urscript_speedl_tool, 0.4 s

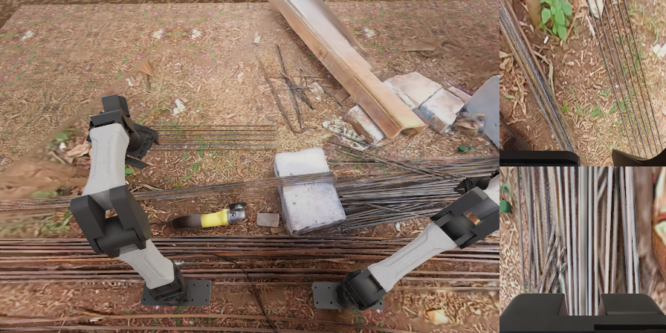R 734 861 425, 26 88 40, 5 40 -92, 5. L -328 692 477, -18 91 37, 34 -29 89, 73. Camera 959, -2 85 52, 100 2 0

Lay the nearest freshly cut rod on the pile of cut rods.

speedl(in_tool([-0.017, 0.021, 0.049, -0.01, -0.01, 0.00]), a=5) # right
rq_move(255) # right
speedl(in_tool([0.000, 0.000, 0.000, 0.00, 0.00, 0.00]), a=5) # left
rq_move(0) # left
